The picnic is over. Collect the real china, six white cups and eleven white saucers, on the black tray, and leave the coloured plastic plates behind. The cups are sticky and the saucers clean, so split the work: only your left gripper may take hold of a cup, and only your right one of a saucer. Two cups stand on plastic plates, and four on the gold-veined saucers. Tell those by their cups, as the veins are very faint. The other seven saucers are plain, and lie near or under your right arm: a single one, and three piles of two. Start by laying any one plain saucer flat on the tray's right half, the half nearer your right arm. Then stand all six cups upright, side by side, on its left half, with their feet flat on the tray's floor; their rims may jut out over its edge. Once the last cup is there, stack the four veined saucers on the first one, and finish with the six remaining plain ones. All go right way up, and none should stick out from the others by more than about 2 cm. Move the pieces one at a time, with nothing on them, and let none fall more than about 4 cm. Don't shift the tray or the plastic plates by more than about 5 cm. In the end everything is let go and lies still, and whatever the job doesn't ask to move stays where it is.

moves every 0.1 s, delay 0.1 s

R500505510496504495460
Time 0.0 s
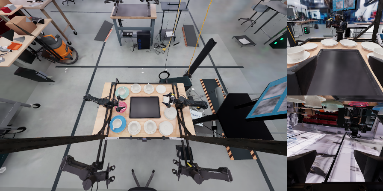C566 R555719338402507521479506402080 L453718322600503506506503400080

R501510519491508489460
R502511524488510487463
R502511522488509488483
R503512523487510489494
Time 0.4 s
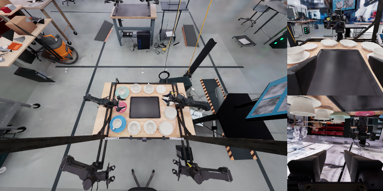C566 R556723346408525531467497405031 L453718322600503506506503400080

R504513522486511489500
R505511522486511491500
R506512522486511491500
R506512521486511492500
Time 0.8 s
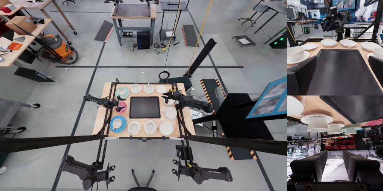C566 R558728355418544537452486413031 L453718322600503506506503400080

R506513520485511492500
R507512520485511493500
R508512520485511494500
R509513519485512494500
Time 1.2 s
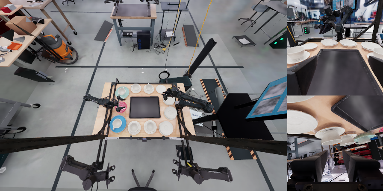C566 R561735364431561538437475426031 L453718322600503506506503400080

R509512519485512495500
R510513518484512496500
R511513518484512497500
R511513518484513497500
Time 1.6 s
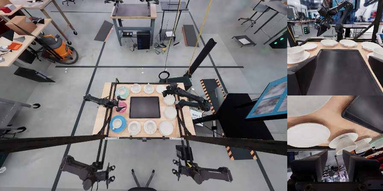C566 R565740371441573535424465445031 L453718322600503506506503400080

R511513517485513497500
R512513516485513498500
R513513516485513498500
R513513516485513499500
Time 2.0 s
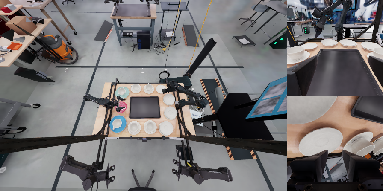C566 R571745377450582529415459468031 L453718322600503506506503400080

R513513514485512499500
R514513514485513500500
R515513513485513500500
R514512511486512501500
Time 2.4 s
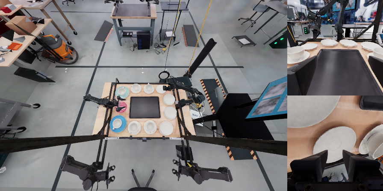C566 R576751383455587520411456493031 L453718322600503506506503400080

R512510510488511501500
R509509507490509500500
R504505504495505500500
R504504503496504500500
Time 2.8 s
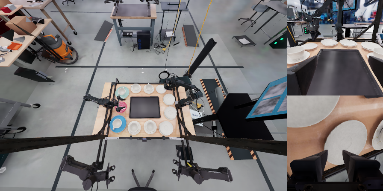C566 R580754386457589514411455510031 L453718322600503506506503400080

R505504503496504501500
R505504503495504501500
R504503503496504501500
R503502503497503500500
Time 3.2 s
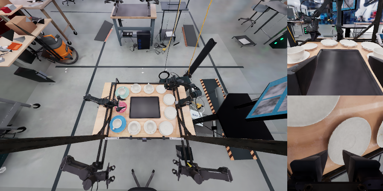C566 R582755387457589511412455516031 L453718322600503506506503400080

R503503502497503500500
R504503502497503501500
R503503501497503501500
hold
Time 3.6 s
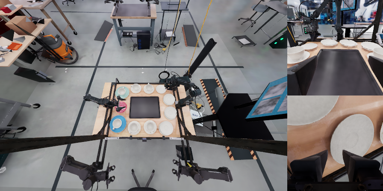C566 R583757388457590510413455521031 L453718322600503506506503400080

hold
hold
hold
R500503499
R500504500
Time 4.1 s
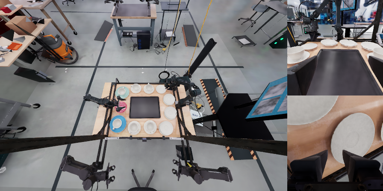C566 R583757388457590509413456522031 L453718322600503506506503400080

R500506499
R500505500
R500505500
R501505500
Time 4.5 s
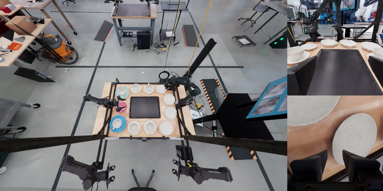C566 R583759388457590509413456522031 L453718322600503506506503400080

R500505499
R500505499
R500505500
R500505500
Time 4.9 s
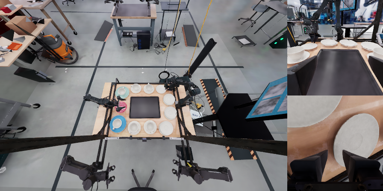C566 R583761388457590509413456522031 L453718322600503506506503400080

R500505500
R500506499
R500506499
R500505499
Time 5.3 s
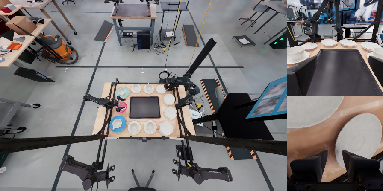C566 R583763388457590509413456522031 L453718322600503506506503400080

R500505499
R500505500
R500504500
R501504500
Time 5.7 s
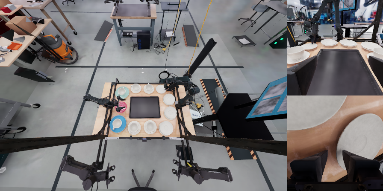C566 R583764388456589510413455522031 L453718322600503506506503400080

R500500500
R500500500
R501501500
R501499499
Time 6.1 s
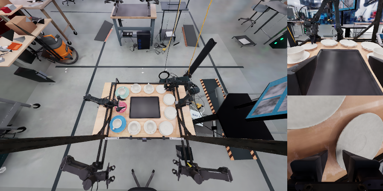C566 R583764388456589509414455522031 L453718322600503506506503400080

R501498499
hold
hold
R500498500
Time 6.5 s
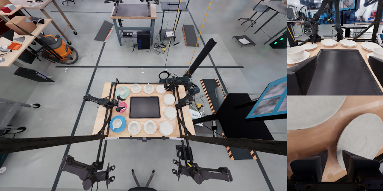C566 R583764388457590509413456523031 L453718322600503506506503400080

R499494500
R495496501
R491499502
R491502502500500500490
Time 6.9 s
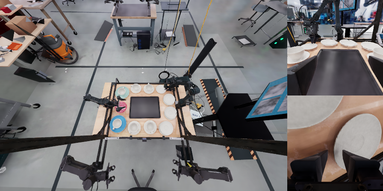C566 R581763388456590509413456522031 L453718322600503506506503400080

R494504501500500500490
R499504500500500500482
R503504499500501499488
R504502499500500500485
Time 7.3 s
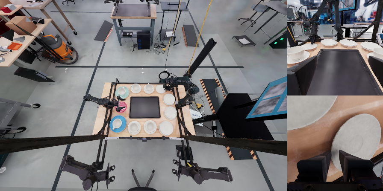C566 R580764388456589509414455522012 L453718322600503506506503400080

R503502499500500500488
R502495499500500499489
R502488499500500499489
R501474500
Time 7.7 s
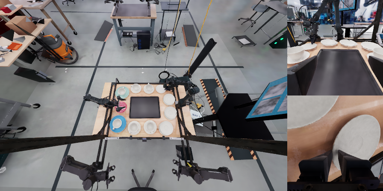C566 R581762388456589510413455521010 L453718322600503506506503400080

R501465500500500500491
R500460500500500500493
R500461500499500500495
R500460500
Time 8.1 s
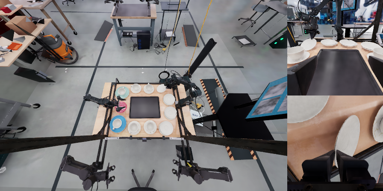C566 R581747388456590509413456522003 L453718322600503506506503400080

R500460500
R500475500
R500492500
hold
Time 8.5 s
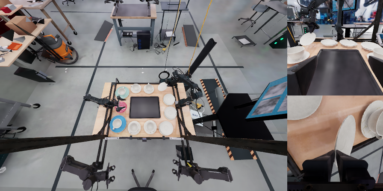C566 R581737388457590509413456522003 L453718322600503506506503400080

hold
R497500499500498500498
R490503494499492501498
R480507488498484503498
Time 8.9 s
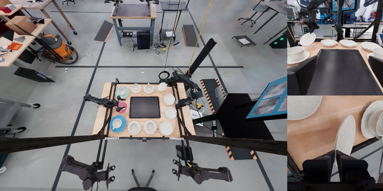C566 R580738388456590507413456520003 L453718322600503506506503400080

R472510482497476504498
R465512476496471506498
R462514469495467508498
R461515464494465509498
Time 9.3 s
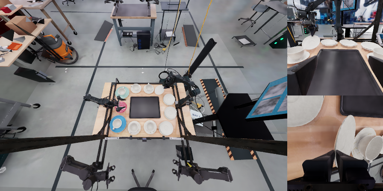C566 R567743378451586483415449489003 L453718322600503506506503400080

R462514460494464511498
R465513458494465512498
R469513457494467513498
R473512459493471513498
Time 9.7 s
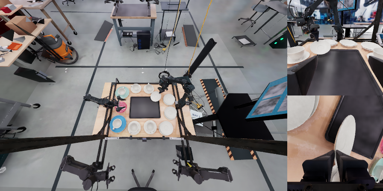C566 R552749361454575452438434457003 L453718322600503506506503400080

R478510462494476512498
R483508468494480510498
R488505476496485508498
R494503487497492505498
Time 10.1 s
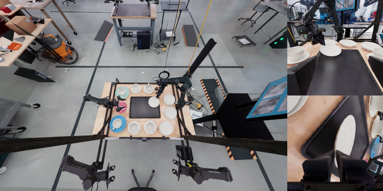C566 R545752348461564434463423448003 L453718322600503506506503400080

R498501494499497502498
hold
hold
hold
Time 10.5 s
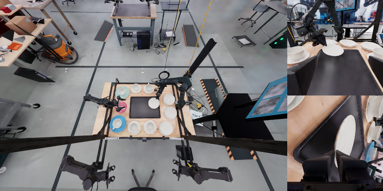C566 R544752347461563433465422448003 L453718322600503506506503400080

hold
R499506494
R497511489
R497513490
R497512495
R499509498
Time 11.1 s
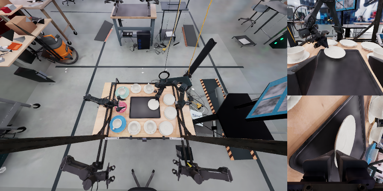C566 R544757344461563433465422447003 L453718322600503506506503400080

R500506499
R500503499504500497514
R499502498509500494508
R498506497512500493510
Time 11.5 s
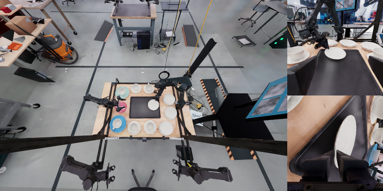C566 R543759343464568436462427443012 L453718322600503506506503400080

R499509497512500493500
R500511498512500493508
R500510500512500493506
R502505504507500495507
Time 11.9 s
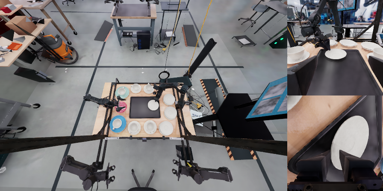C566 R543762342471581448456441432020 L453718322600503506506503400080

R505501507
R505491509500500500505
R505484508
R509474516501500500506
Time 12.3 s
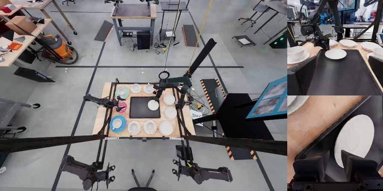C566 R545759346472582450455443431026 L453718322600503506506503400080

R514468523
R517464527
R516464527
R516465527
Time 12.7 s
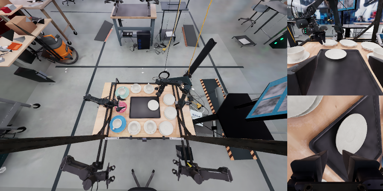C566 R550746356472582450455443431030 L453718322600503506506503400080

R517465528
R510479516
R503493505
hold
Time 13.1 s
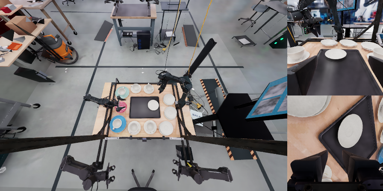C566 R554736362472582450456443431030 L453718322600503506506503400080

hold
hold
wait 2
L500501502501499502500
L501504508503497506500
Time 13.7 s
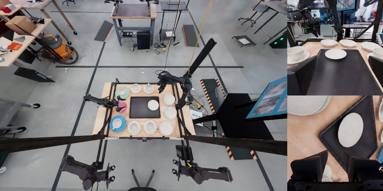C566 R554737363472582450455443431030 L453718322600503506506503400080

L502508516505493511500
L501511524507490517500
L498515530507488523500
L495517536506487528500
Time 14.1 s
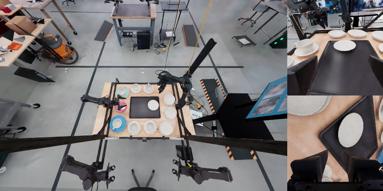C566 R554737363472582450455443431030 L453722331595524520517514403080

L491519538504486531500
L487520540502485532500
L482521539499485533500
L478519538495485533500
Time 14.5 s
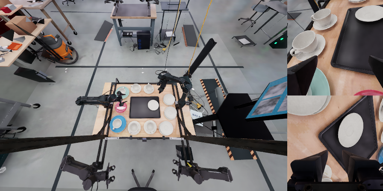C566 R554737363472582450455443431030 L447730347569561539528527408080

L475517533492486531500
L474515528490487527500
L475512523489488523500
L478510517489491519500
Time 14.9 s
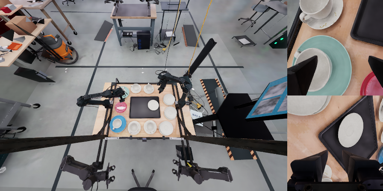C566 R554737363472582450455443431030 L437737359531587538534527410080

L483506512491493514500
L490503507495496508500
L497502502498498503500
hold
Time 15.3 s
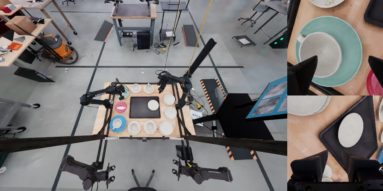C566 R554737363472582450455443431030 L432739362517593531536524410080

hold
hold
hold
L500506503501500500460
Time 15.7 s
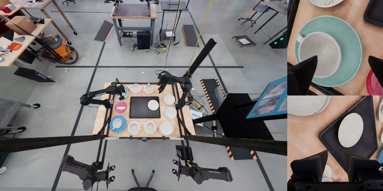C566 R554737363472582450455443431030 L433739362517593531536524410080

L499511505501500500460
L498511504501500500465
L498511503501499500485
L498513504502499500494
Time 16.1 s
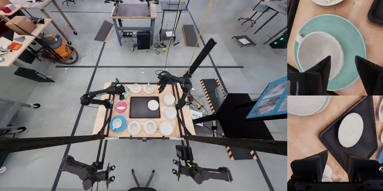C566 R554737363472582450455443431030 L432743363517593533537525410034

L499512504
L499512503
L498513503
L497514503
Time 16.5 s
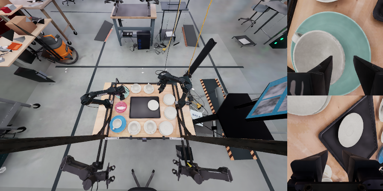C566 R554737363472582450455443431030 L432748365517592535538527411033

L498513503
L499510502500500500492
L499509501500500501492
L499505501500500500489
